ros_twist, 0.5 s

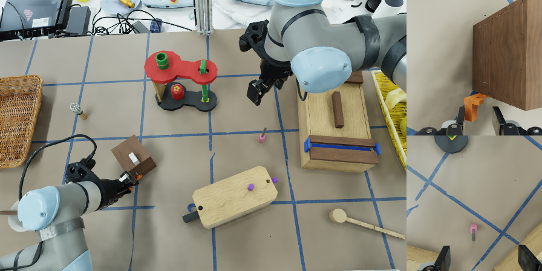R 559 -159 220, 0 0 -100, 59 -81 0, 77. L 367 243 47, 34 -29 -89, 53 -72 44, 34. Camera 174 -3 817, 41 3 -91, -3 -100 -4

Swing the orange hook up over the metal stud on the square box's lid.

right_twist: {linear: {x: 0.000, y: 0.000, z: 0.000}, angular: {x: 0.00, y: 0.00, z: 0.00}}
right_gripper: {position: 0.077}
left_twist: {linear: {x: 0.013, y: -0.018, z: 0.020}, angular: {x: 0.00, y: 0.00, z: 0.00}}
left_gripper: {position: 0.034}
